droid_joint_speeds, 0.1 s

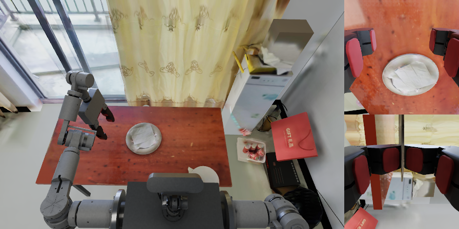R joints -136 75 31 -63 39 -94 -129, 186 -210 56, 99 11 0, 0 -1 100, 2. L joints -164 -84 113 -46 -36 116 -96, 545 406 123, -2 -14 -99, 97 -24 1, 106. Camera -126 23 1295, 56 -2 -83, 0 -100 2

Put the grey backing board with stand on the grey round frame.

[0.04, -0.36, -0.19, -0.96, 0.06, 0.70, -0.57, 1.00, 0.00, 0.00, 0.00, 0.00, 0.00, 0.00, 0.00, 0.00]
